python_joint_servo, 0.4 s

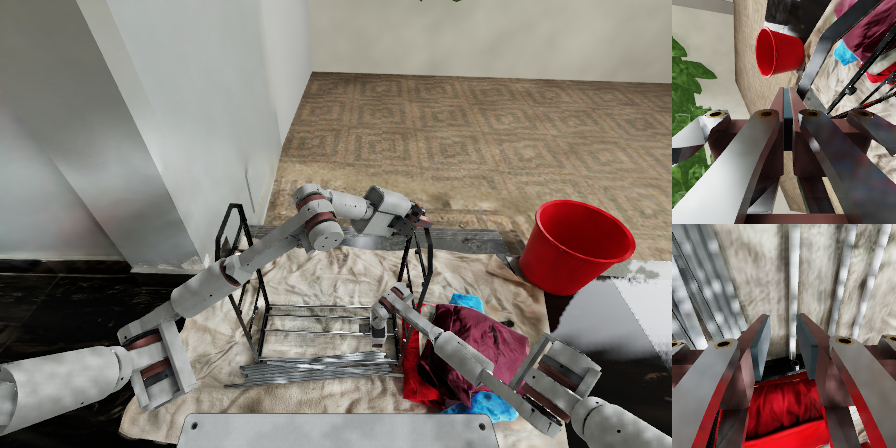R joints 136 -95 -145 -34 21 62 -48, 590 -126 53, 27 -8 -96, 96 -3 27, 24. L joints -123 -102 151 -96 -17 64 79, 603 -189 560, 39 -74 -55, -26 48 -84, 0. Torso joints 101. Base. Camera 113 1 1045, 71 0 -71, 0 -100 0
right.servo_j([2.370, -1.657, -2.524, -0.593, 0.371, 1.076, -0.842])
right.gripper.move(0.024)
left.servo_j([-2.153, -1.774, 2.634, -1.670, -0.296, 1.112, 1.384])
left.gripper.move(0.000)
torso.move(0.101)
base.move(0.000, 0.000, 0.000)

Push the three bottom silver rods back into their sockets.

right.servo_j([2.375, -1.662, -2.528, -0.574, 0.363, 1.052, -0.837])
left.servo_j([-2.165, -1.781, 2.637, -1.658, -0.306, 1.139, 1.378])
